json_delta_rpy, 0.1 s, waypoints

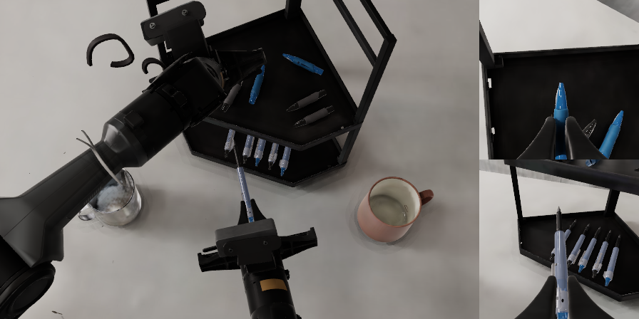R 275 -13 124, 90 27 -34, 32 -95 8, 10. L 439 62 225, 58 1 -81, 35 -91 24, 10. Camera 3 -32 980, 38 5 -92, 12 -99 0

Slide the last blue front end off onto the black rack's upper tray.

{"right": {"position": {"x": 28.5, "y": -28.7, "z": -29.4}, "rotation": {"roll": 2.6, "pitch": 0.9, "yaw": -11.4}, "grip": 0.00}, "left": {"position": {"x": -2.3, "y": -0.4, "z": 6.0}, "rotation": {"roll": 4.9, "pitch": -0.3, "yaw": -5.6}, "grip": 0.00}}
